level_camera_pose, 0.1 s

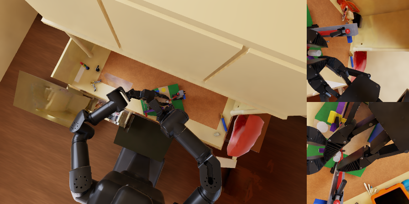R 109 988 82, 20 89 42, 74 -42 53, 19. L 92 965 116, 95 27 -17, -18 0 -98, 22. Camera 1126, 0 99 12, 100 0 0
R527747270520589542574458553019 L523741279595527483482500402022

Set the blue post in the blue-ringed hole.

R527746270520589542574458552020 L523741279595527483482500402023
